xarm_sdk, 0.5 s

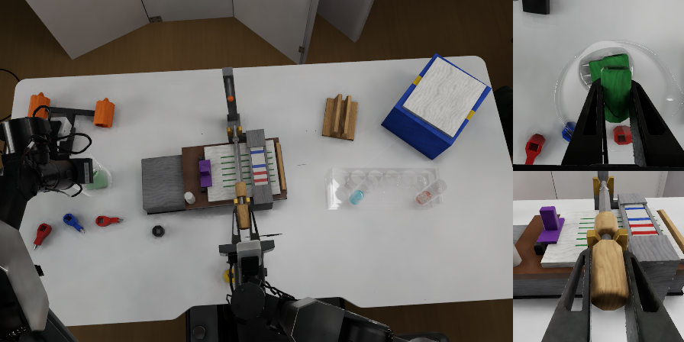R 318 46 107, 100 4 0, 4 -100 -6, 22. L 437 383 92, 37 -4 -93, -3 -100 3, 22. Camera 159 29 895, 30 -2 -95, -6 -100 0
right.set_servo_cartesian([317.9, 45.6, 106.9, -85.4, -86.7, -92.2])
right.set_gripper_position(198)
left.set_servo_cartesian([436.8, 382.9, 92.5, 177.9, -21.9, -1.1])
left.set_gripper_position(195)

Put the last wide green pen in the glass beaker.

right.set_servo_cartesian([317.5, 45.4, 106.8, -85.2, -86.8, -92.4])
right.set_gripper_position(0)
left.set_servo_cartesian([436.8, 383.0, 95.2, 178.1, -22.9, -1.3])
left.set_gripper_position(3)
